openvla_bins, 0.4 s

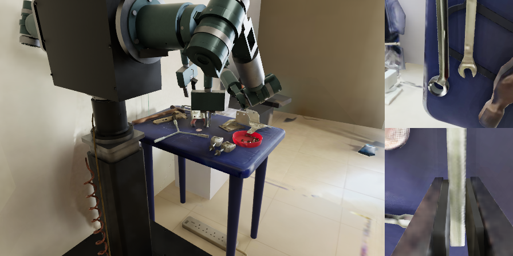R 73 -23 1165, 1 92 39, 99 4 -13, 7. L -13 -213 1433, 13 79 60, -48 58 -66, 79. Camera 488, 0 -92 -39

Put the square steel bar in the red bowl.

128 124 126 128 128 128 0 128 128 128 128 128 128 255
